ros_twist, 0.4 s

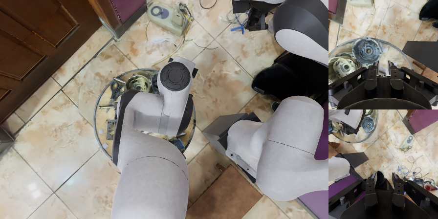R 315 -396 337, 0 0 -100, 83 -56 0, 40. L 299 -141 88, -1 -1 -100, -89 -45 1, 23. Camera 237 -54 982, 4 -3 -100, -64 -77 0

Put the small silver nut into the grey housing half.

right_twist: {linear: {x: 0.000, y: 0.000, z: 0.000}, angular: {x: 0.00, y: 0.00, z: 0.00}}
right_gripper: {position: 0.040}
left_twist: {linear: {x: -0.087, y: 0.004, z: -0.013}, angular: {x: -0.01, y: -0.01, z: 0.13}}
left_gripper: {position: 0.023}
